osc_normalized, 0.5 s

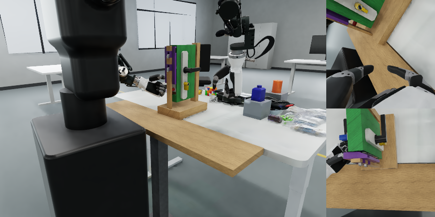R 405 -235 167, -18 77 -61, 57 -42 -70, 23, tips -3 114 203, -4 158 209, -13 120 143, -34 125 145, -52 130 146. L 417 84 163, 48 -81 34, 70 12 -70, 20, tips 11 115 205, 12 156 209, 20 120 144, 41 126 145, 59 131 145. Camera -231 -769 348, 55 78 -30, 81 -58 -1

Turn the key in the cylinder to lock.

[0.000, 0.000, 0.000, 0.000, 0.000, 0.000, 0.50, 0.000, 0.000, 0.000, 0.000, 0.000, 0.000, 0.000, 0.000, 0.000, 0.000, 0.000, 0.000, 0.000, 0.000, 0.000, -0.004, -0.003, -0.001, -0.005, 0.005, 0.015, 0.51, 0.000, 0.000, 0.000, 0.000, 0.000, 0.000, 0.000, 0.000, 0.000, 0.000, 0.000, 0.000, 0.000, 0.000, 0.000]
